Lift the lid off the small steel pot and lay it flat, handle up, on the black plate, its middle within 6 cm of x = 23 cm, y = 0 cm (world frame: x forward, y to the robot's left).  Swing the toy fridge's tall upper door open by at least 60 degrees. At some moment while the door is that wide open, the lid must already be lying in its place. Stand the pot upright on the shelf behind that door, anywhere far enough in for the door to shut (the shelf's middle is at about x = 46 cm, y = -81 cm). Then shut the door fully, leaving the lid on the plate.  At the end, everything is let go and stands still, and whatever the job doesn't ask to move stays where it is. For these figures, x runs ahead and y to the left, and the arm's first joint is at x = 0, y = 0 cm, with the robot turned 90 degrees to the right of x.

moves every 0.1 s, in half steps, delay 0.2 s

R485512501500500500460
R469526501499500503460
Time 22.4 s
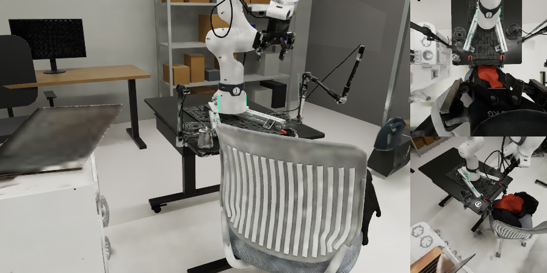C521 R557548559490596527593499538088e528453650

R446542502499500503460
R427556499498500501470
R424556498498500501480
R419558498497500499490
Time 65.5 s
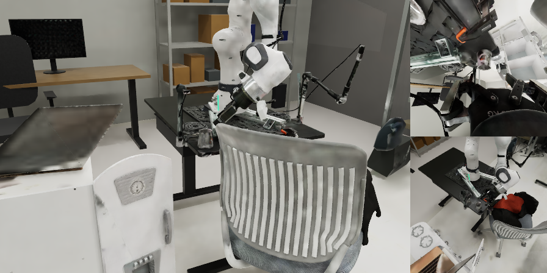C521 R509605556429569515480501402088e551462616

R460554519
R457554512498500505500
R457548505498500508500
R466536500498500508500e552538465
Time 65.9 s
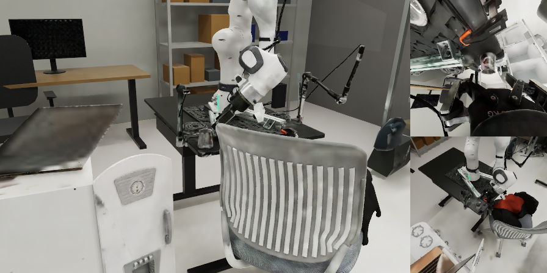C521 R507610559432572515480502402088e552463615

R470530498498500508500e552536470
R473526496498500508500
R476524497499500507500
R478522498499500507500
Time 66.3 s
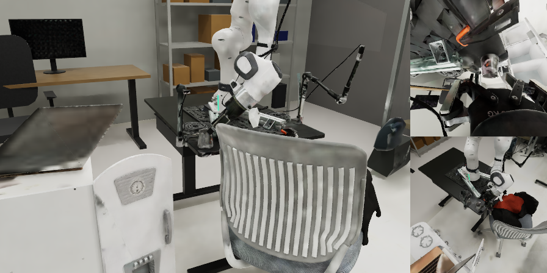C521 R503615561432571515480501402088e557467611

R478522498499500507500
R478522496
R479520495
R482516496e534528484
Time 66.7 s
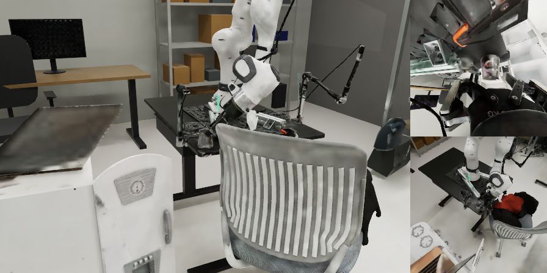C521 R501618561431571515481501402088e560469609

R484512495e529524487
R487508493
R490506494
R492504493
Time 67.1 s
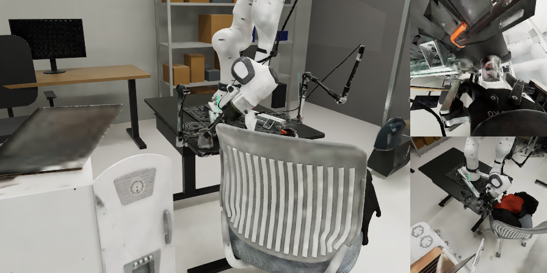C521 R500619561431571515480501402088e562471608

R492504493
R494502492
R496502493
R498500496
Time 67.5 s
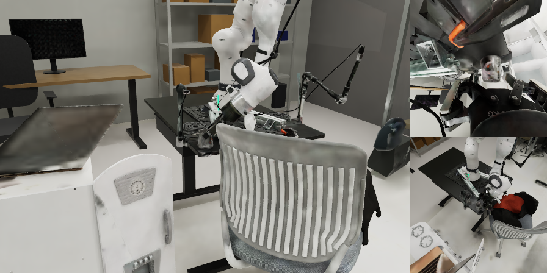C521 R499620561430570515480501402088e563472607

hold
hold
hold
hold
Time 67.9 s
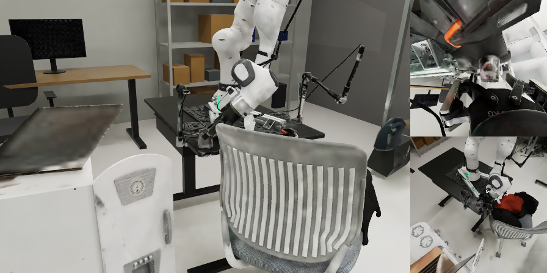C521 R498620560429569514480500402088e565474606

R501500502501500497460
R501500502501500497460
R501500502501500497460
R502500504499500498460
R502500504499502498460
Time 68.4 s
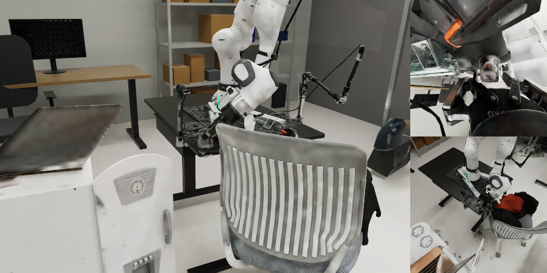C521 R498620560429569514481500402074e565474606

R502500504499502498460
R502500504499502498460
R502500504499500498460
R502500504
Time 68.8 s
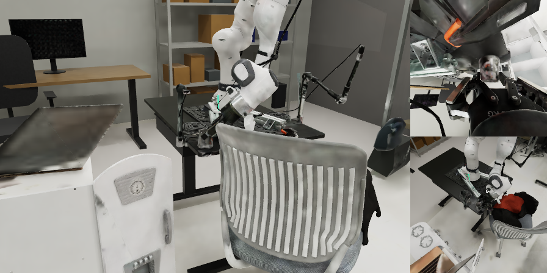C521 R498620560429569514481500402056e565473606

R502500504
R502500504
R502500504
R502480504
R501462502
R501444502
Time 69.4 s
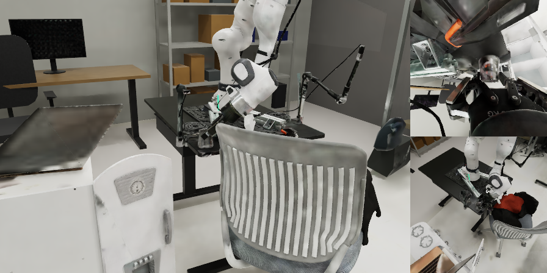C521 R498620560429569514480500402056e564473606

R501430502
R502442504
R503458505e476472531
R499474507505500504490
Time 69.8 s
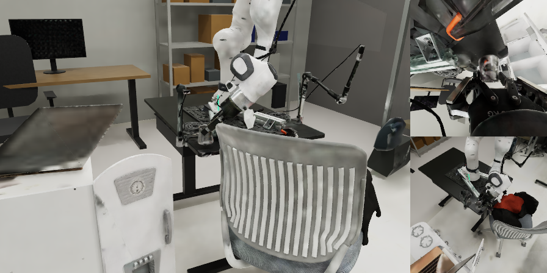C521 R498615560430571513480499402055e560469610

R496482505506500506490
R495486503506498508490
R494486501505500509490
R495488498504500507490
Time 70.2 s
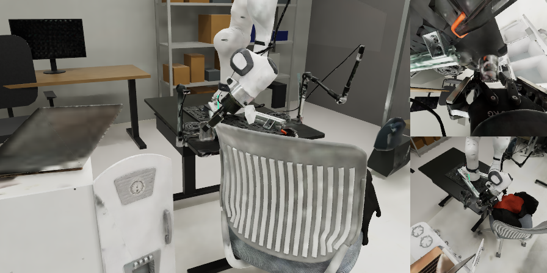C521 R499612560432572513480499402055e557466614

R497490495
R498494492
R498496492
R497498495
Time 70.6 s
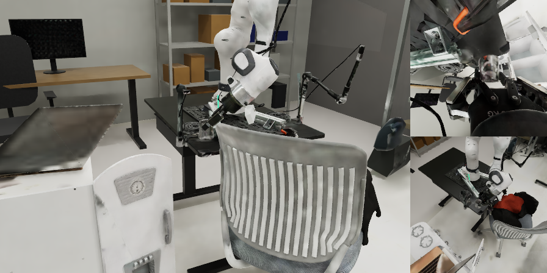C521 R499611561430570515480501402055e557466614

R496500497
hold
hold
hold
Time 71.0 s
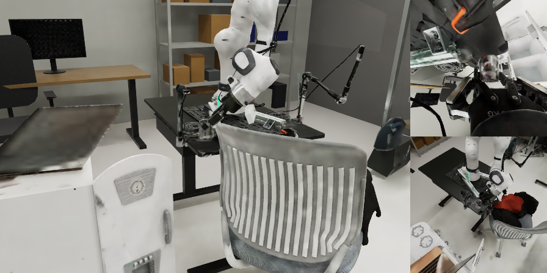C521 R499610561430569515480501402055e558466614

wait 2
R486496494500506500490
R474492489500514500490
R447484478500526500490
R427476469500534500490
R432480471500530500490
R428484468500528500490
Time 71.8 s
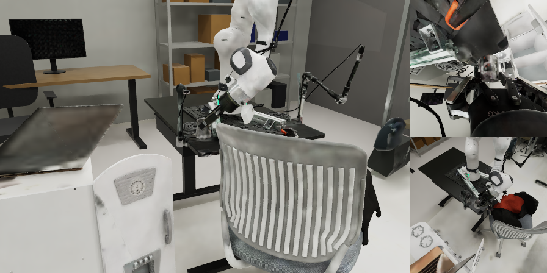C521 R496609560430569519474501403055e558466613

R427488466500528500490
R424490464501528502490
R416496459501520502490
R410502455502512504490
